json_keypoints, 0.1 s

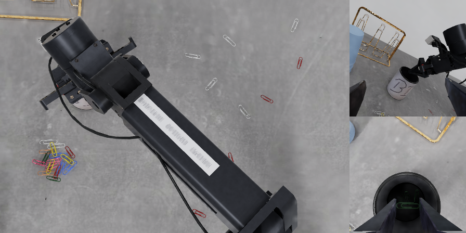R 443 108 117, 43 30 -85, 59 -80 2, 26. L 220 254 220, 96 -25 -10, -15 -81 56, 88. Camera 154 -3 868, 27 -6 -96, 0 -100 6
{"right": {"points": [391.0, 72.0, 218.5, 429.3, 126.8, 116.2, 456.5, 90.0, 116.9]}, "left": {"points": [104.4, 284.3, 231.9, 211.8, 210.6, 250.4, 228.3, 298.2, 189.8]}}

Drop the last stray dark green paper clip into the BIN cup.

{"right": {"points": [390.9, 71.9, 219.8, 431.5, 124.1, 117.9, 453.7, 93.9, 118.2]}}
